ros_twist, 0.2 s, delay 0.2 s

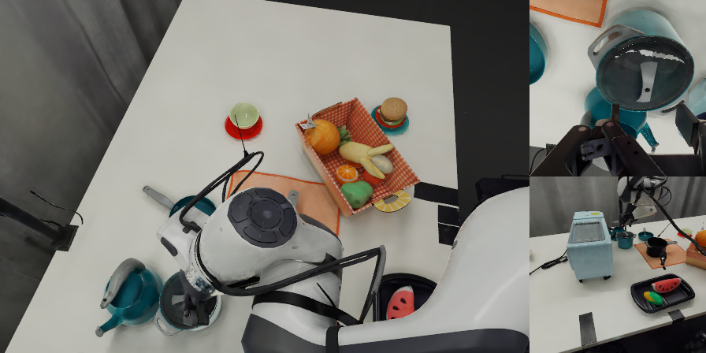R 850 47 141, 41 10 -91, -18 98 2, 56. Camera 703 135 775, 3 -46 -89, -100 -6 0

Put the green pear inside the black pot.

twist: {linear: {x: -0.212, y: -0.196, z: -0.019}, angular: {x: -0.13, y: 0.24, z: 0.66}}
gripper: {position: 0.068}
